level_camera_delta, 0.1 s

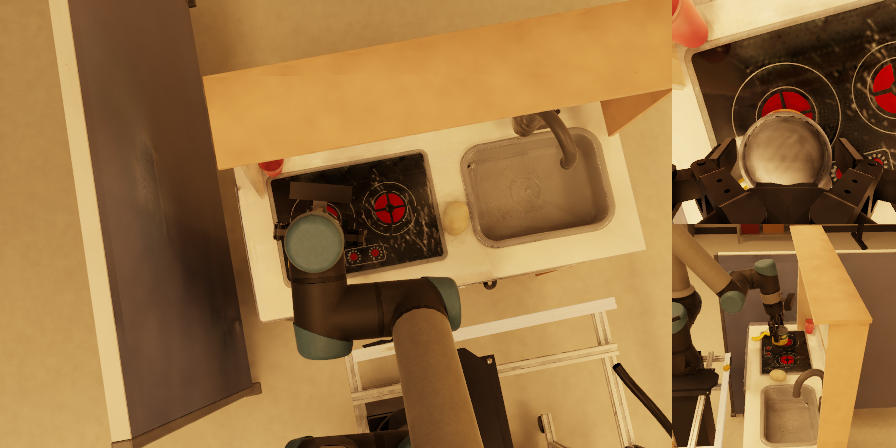R -25 1311 167, 1 99 17, 100 0 -8, 85. Camera 1415, 0 99 14, 100 0 0

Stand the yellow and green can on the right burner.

R501504501501501500460
